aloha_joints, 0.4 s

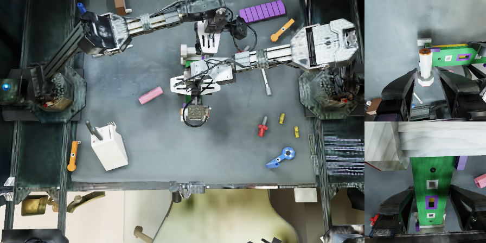R joints 1 26 -2 -2 65 -87, -2 -6 49, 2 1 -100, 0 100 1, 54. L joints 15 44 -48 -3 102 14, 126 -23 117, -9 15 -98, -100 0 9, 32. Camera -291 28 1039, 18 1 -98, -1 -100 -1
[0.262, 0.774, -0.835, -0.051, 1.774, 0.238, 0.51, 0.016, 0.446, -0.036, -0.027, 1.127, -1.520, 0.86]

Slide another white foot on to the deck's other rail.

[0.262, 0.769, -0.833, -0.051, 1.770, 0.239, 0.51, 0.033, 0.479, -0.016, -0.063, 1.091, -1.489, 0.20]
